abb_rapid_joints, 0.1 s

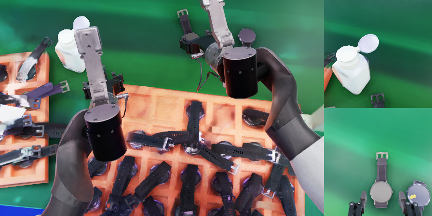R joints 41 18 -53 -71 56 37 -22, 617 -46 62, 70 27 -66, 36 -93 0, 55. L joints -2 3 22 -103 -42 41 61, 485 168 61, 71 23 -67, 32 -95 1, 45. Camera 155 7 769, 36 2 -93, 8 -100 0
T_ROB_R: MoveAbsJ [41.0,17.5,-52.9,-71.4,55.5,36.8,-22.0], vmax, fine, tool0;
T_ROB_R: g_MoveTo 54.6;
T_ROB_L: MoveAbsJ [-2.4,3.3,21.9,-102.9,-41.6,40.8,60.5], vmax, fine, tool0;
T_ROB_L: g_MoveTo 45.1;

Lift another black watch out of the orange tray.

T_ROB_R: g_MoveTo 56.1;
T_ROB_L: MoveAbsJ [-3.6,4.2,22.0,-98.7,-40.9,38.2,58.1], vmax, fine, tool0;
T_ROB_L: g_MoveTo 46.4;
